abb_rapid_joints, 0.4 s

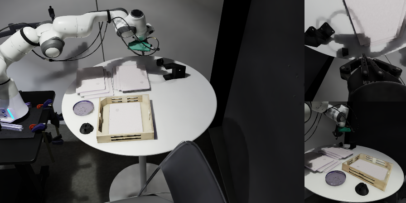R joints 7 55 20 -48 4 113 -62, 773 319 128, 7 37 -93, -98 21 1, 2. Camera 828 -1202 1006, 0 76 -65, 100 0 0
MoveAbsJ [7.2,55.4,20.4,-47.7,4.3,112.7,-61.5], vmax, fine, tool0;
g_MoveTo 2.1;

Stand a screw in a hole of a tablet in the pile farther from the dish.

MoveAbsJ [9.5,58.7,19.9,-41.2,3.2,109.7,-60.7], vmax, fine, tool0;
g_MoveTo 1.4;
